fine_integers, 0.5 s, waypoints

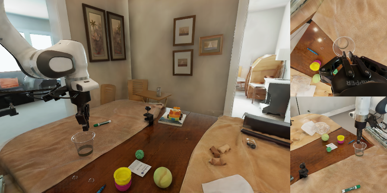R 372 133 150, 2 -1 -100, 51 86 0, 19. Camera 204 -449 435, 63 73 -27, 75 -66 -1
37236,13328,14967,8193,30089,-67,1907

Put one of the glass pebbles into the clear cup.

35820,13288,14245,7972,30319,-30,0
